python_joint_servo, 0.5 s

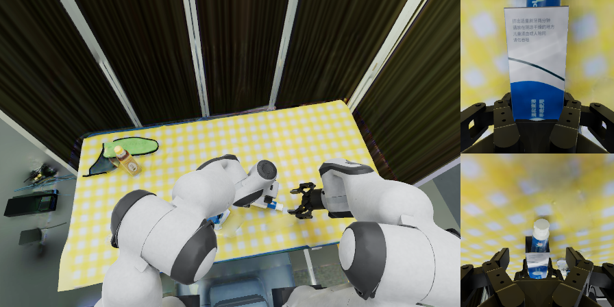R joints 13 1 -30 -157 68 133 -14, 369 -245 87, 20 64 -74, -95 31 1, 74. L joints -28 25 -10 -128 27 148 2, 427 -68 33, 9 15 -98, -95 32 -3, 51. Camera 64 15 1110, 47 -3 -88, -7 -100 -1
right.servo_j([0.234, 0.021, -0.531, -2.744, 1.194, 2.320, -0.239])
right.gripper.move(0.074)
left.servo_j([-0.484, 0.432, -0.179, -2.227, 0.478, 2.576, 0.037])
left.gripper.move(0.051)

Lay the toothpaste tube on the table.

right.servo_j([0.249, 0.038, -0.512, -2.739, 1.237, 2.330, -0.251])
left.servo_j([-0.475, 0.438, -0.182, -2.232, 0.470, 2.594, 0.047])
